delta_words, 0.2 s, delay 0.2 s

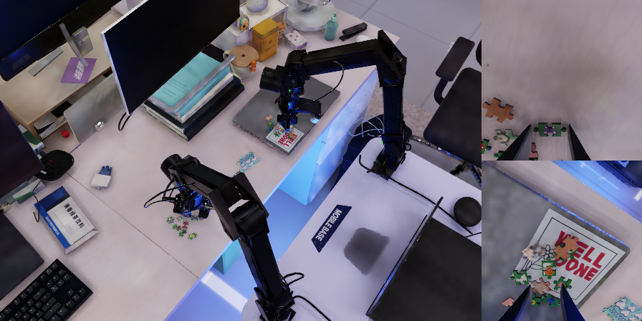R 142 1156 893, 0 100 -1, -11 -1 -99, 22. L -132 1205 594, -1 100 -1, 98 0 -19, 29. Camera 1219, 0 84 55, 100 0 0

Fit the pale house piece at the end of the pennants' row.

R right 0 tipaway 0 open 1 L up 10 open 1
